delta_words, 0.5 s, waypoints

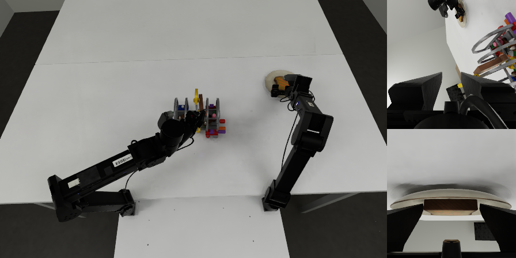R 441 888 719, 5 64 77, -100 0 7, 88. L 12 641 410, 58 26 77, -38 92 -2, 32. Camera 908, -2 87 49, 100 2 0

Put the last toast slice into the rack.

R away 2 tipaway 0 close 55 L right 0 open 1
